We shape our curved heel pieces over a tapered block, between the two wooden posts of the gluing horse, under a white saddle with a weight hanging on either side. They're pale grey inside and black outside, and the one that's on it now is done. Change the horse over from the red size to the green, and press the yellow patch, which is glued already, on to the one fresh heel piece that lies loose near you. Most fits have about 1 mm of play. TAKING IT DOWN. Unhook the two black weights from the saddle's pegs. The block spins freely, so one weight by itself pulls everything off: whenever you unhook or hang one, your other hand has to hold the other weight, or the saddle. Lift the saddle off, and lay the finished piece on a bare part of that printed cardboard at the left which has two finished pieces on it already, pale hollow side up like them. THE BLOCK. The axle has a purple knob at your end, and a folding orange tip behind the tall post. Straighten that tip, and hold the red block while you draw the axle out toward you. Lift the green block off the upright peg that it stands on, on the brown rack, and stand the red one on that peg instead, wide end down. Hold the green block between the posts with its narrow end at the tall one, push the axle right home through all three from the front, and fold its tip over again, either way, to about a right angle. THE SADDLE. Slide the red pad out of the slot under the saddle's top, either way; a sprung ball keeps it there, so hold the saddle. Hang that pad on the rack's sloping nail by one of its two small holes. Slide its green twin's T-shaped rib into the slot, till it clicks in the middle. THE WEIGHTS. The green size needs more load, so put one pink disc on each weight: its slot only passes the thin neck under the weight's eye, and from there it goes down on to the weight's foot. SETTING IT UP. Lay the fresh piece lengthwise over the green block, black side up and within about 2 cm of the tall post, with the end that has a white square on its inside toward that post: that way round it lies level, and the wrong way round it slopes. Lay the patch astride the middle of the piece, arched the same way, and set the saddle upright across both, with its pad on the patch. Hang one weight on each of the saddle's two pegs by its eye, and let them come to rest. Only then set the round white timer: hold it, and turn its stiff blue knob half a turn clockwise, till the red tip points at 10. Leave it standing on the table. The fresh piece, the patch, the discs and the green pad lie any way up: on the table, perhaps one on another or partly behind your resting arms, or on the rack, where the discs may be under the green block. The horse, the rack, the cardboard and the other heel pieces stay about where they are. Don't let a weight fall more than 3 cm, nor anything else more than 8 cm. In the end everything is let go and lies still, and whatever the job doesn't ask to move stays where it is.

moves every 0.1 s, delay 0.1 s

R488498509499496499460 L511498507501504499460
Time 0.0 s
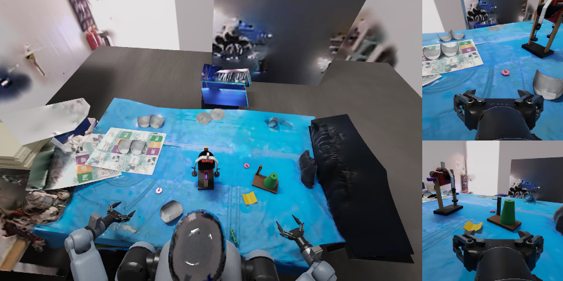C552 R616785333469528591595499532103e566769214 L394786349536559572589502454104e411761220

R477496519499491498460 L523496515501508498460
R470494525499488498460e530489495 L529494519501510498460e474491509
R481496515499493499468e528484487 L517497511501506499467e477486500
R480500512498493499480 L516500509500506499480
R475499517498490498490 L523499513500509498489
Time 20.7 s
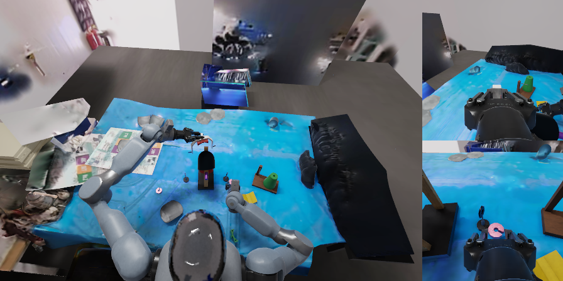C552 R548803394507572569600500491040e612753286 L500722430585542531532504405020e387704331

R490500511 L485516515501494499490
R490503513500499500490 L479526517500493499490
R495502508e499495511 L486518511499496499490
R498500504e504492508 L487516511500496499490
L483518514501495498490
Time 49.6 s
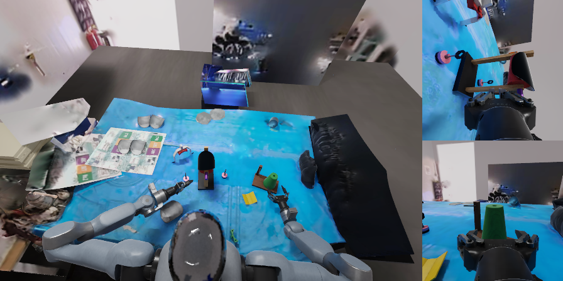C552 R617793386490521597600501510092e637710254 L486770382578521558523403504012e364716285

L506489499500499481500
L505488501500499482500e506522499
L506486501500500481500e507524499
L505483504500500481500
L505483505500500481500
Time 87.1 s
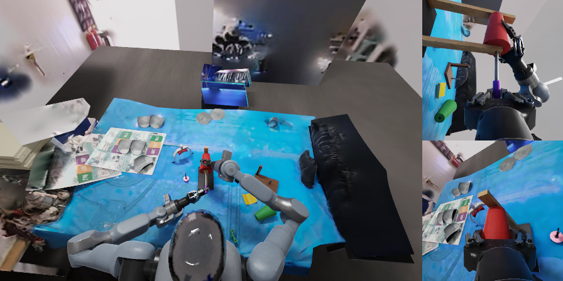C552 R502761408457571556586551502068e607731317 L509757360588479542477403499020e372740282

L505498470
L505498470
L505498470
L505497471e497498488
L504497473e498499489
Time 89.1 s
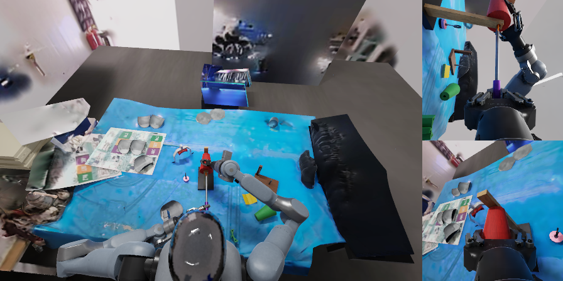C552 R502762408457571556586551501068e607731317 L510758339589480541478403500020e368735274

L501495497
L501496498
L501497499
L500498500
hold
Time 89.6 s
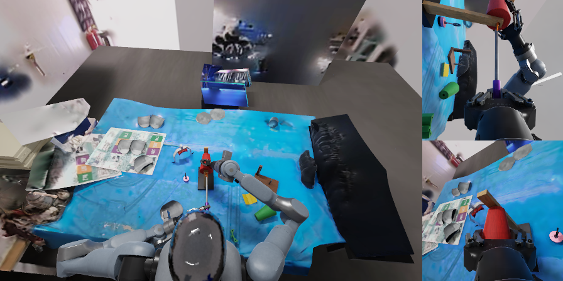C552 R502762408457571556586551501068e607730318 L511757338589479541477403500019e368735274

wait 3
R500492500500500500490
R500484500
R498477500
R497476500
R498477500
R498477500
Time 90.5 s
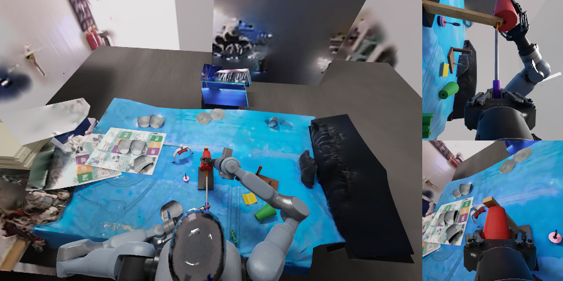C552 R503754408458571556586550501068e606727320 L511757338589479541477403500019e368735274

R498475500
R498475500
R498468498
R498462497e501476509
R502464497505496500490e511478499
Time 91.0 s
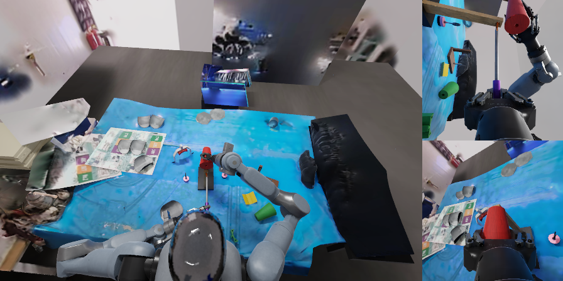C552 R502740407457571555586551501068e607723320 L511757338589479541477403500019e368735274

R509472497510492500490
R513488496513489499490
R513496496514488500490
R513503495514487500490
R513502496514487500490e529493466
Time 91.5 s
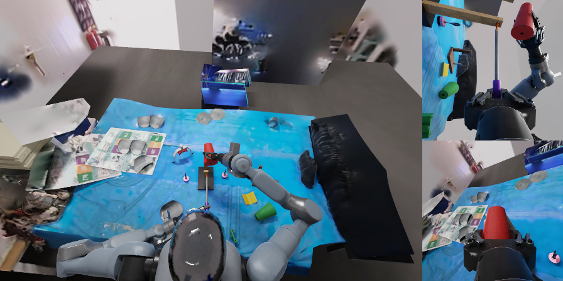C552 R507733406446558561584546529068e617719311 L511757338589479541477403500019e368735274

R513502495514487499490e527486467
R515502496514487498490
R514506495512486498490
R515510495511486498490
R516513496511486498490e513486479
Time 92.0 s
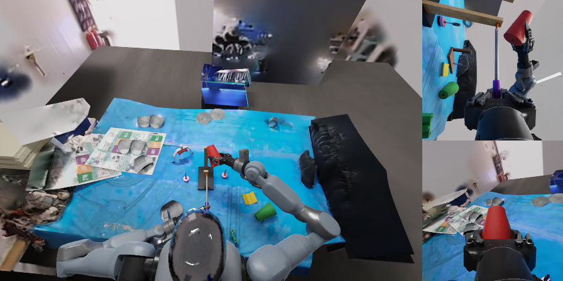C552 R513734404432544558573533560068e627716297 L511757338589479541477403500019e368735274

R516514497510485497490e511484485
R517516497509484495490
R517516499508485495490
R517520498506484495490
R516521497506484494490
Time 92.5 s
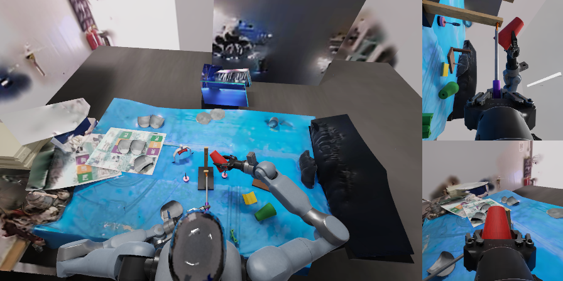C552 R519743399420543541552516584068e630712293 L511757338589479541477403500019e368735274

R516524499505485493490
R513525497504484492490
R513526497503484491490
R514525497503484491490
R513526497503484492490
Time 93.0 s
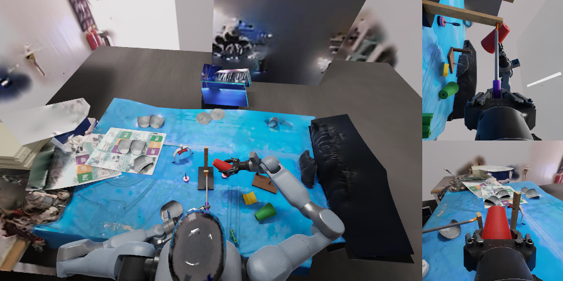C552 R525757395418553519525503597068e627712299 L511757338589479541477403500019e368735274

R513526497503484492490
R513527496503484491490
R513526497503484491490
R513526496503483491490
R513526496503483491490
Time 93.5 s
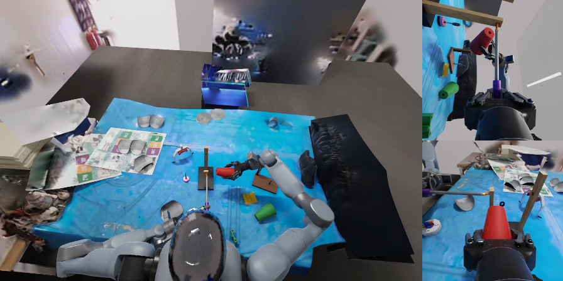C552 R531772391425566497493496600068e621711309 L511757338589479541477403500019e368735274

R513526496504484491490
R513526496504484491490
R512526495503484491490
R511526496503484491490
R512527495503483491490
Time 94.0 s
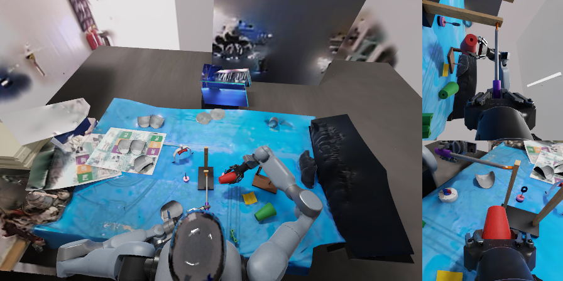C552 R537786388440578481462494592068e614711318 L511757338589479541477403500019e368735274

R512527494503483491490
R507515498501491495490
R506513498501492496490e491487511
R509515497502490495490e490484512
R509516497502490494490
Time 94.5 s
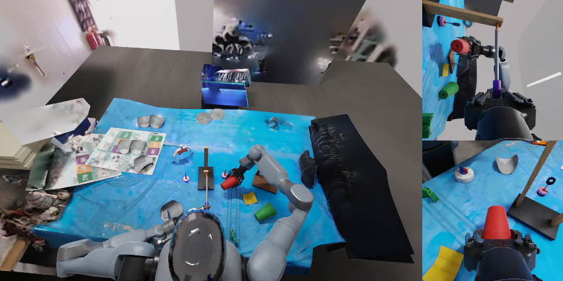C552 R542796384455585471442497581068e608709325 L511757338589479541477403500019e368735274

R505508500501495496490
R503507500501496497490
R504507499501494497490e493488507
R504508498501494497490e493486508
R504506500501496497490
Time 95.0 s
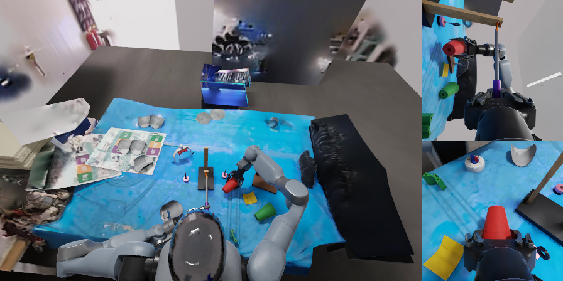C552 R543801383464588469433499574068e604706328 L511757338589479541477403500019e368735274

R504505500501497498490
R503506499501496498490
R503506499501496498490e494490506
R501505500501497499490e493488506
R502501501
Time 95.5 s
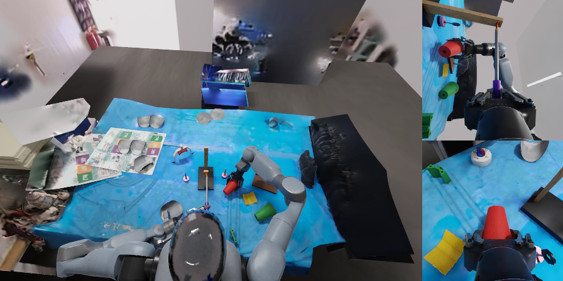C552 R545805382469590468429500570068e602703330 L511757338589479541477403500019e368735274

R501499502
hold
hold
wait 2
R500504501
R500508500501500499490
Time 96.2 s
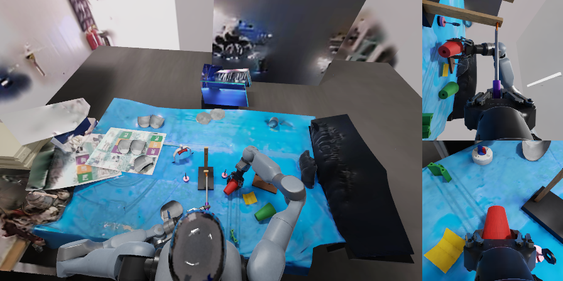C552 R545805383469590468429500570068e601702331 L511757338589479541477403500019e368735274

R500510499
R500506498
R500506499e497495503
R501507500501500499490e497494503
R502508500
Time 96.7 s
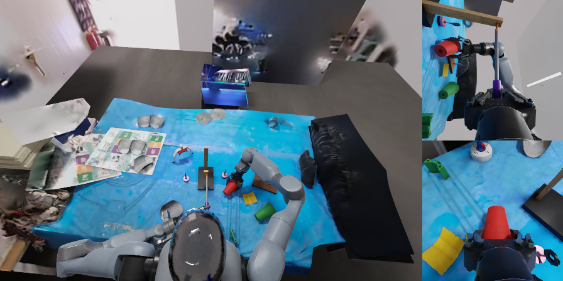C552 R545808383470590469429500570068e600702331 L511757338589479541477403500019e368735274

R500507499
R500505499
R501503499500500499514
R501502500500500499506
hold
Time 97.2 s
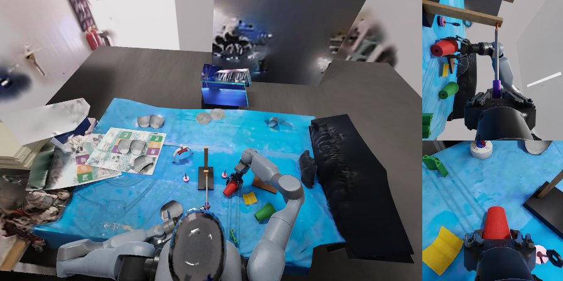C552 R545810383471591470428500570075e600702332 L511757338589479541477403500019e368735274

R501502499
R502502499
R502501499
R501501499
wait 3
R502494501500500500518
R504487504500500500518
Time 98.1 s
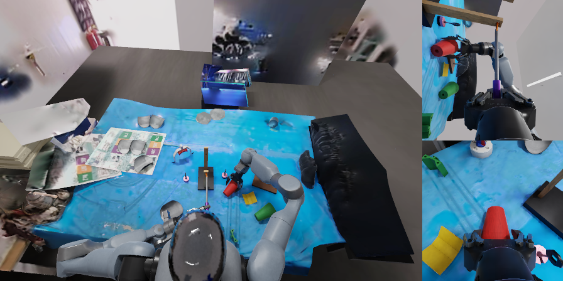C552 R546810383471591470428501570078e600701332 L511757338589479541477403500019e368735274

R507474509501500500514
R509464514501500501505
R515461508502502503500
R521463501502504504500
R525474486502505506500
